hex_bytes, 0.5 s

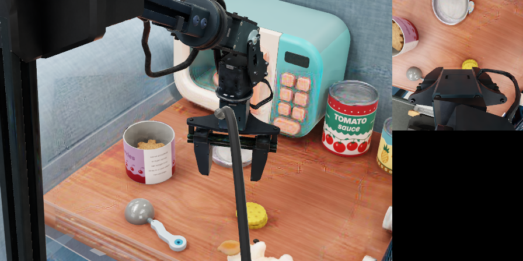R 40 427 551, 0 100 0, 98 0 -19, 47. Camera 495, 0 57 82, 100 0 0

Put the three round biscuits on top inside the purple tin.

76B93487C7FD7FE85A09A
